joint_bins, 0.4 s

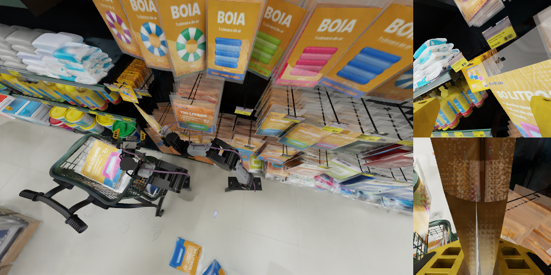R joints 66 123 77 25 15 6, 282 298 973, 61 72 -34, 76 -65 -1, 17. L joints 74 62 17 78 67 -2, 208 410 1147, 98 7 21, 17 -86 -48, 94. Camera -90 7 1731, 43 2 -90, 3 -100 -1

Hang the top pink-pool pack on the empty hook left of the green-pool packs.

128 128 128 128 128 128 0 128 128 128 128 127 129 254
